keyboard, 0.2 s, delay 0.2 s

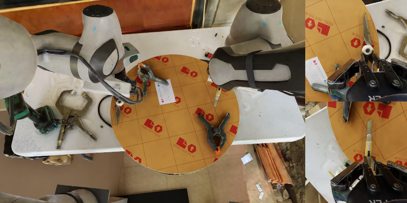R 223 640 358, 1 100 1, -94 1 33, 15. L -154 648 317, -5 99 -15, -99 -2 15, 30. Camera 763, -4 91 41, 100 5 0

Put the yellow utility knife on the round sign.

R> f5 x15 L> d1 f6 s1 x30
